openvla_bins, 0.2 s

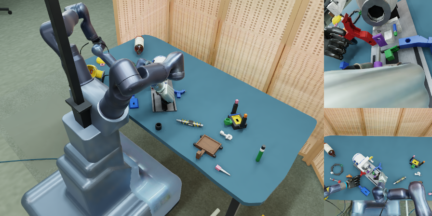R -9 -77 1450, -39 -10 91, 86 31 40, 15, tips -9 94 114, -27 109 145, -30 77 98, -43 78 81, -58 81 72. L -98 -158 1499, 100 -6 -6, 8 71 70, 19, tips -3 92 114, 16 110 146, 17 78 90, 32 83 76, 51 85 69. Camera 994, 1 -72 -69

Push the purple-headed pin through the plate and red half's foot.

127 125 132 128 128 130 0 128 128 128 128 128 128 128 128 128 128 128 128 128 128 128 128 128 128 128 128 128 0 128 128 128 128 128 128 128 128 128 128 128 128 128 128 128
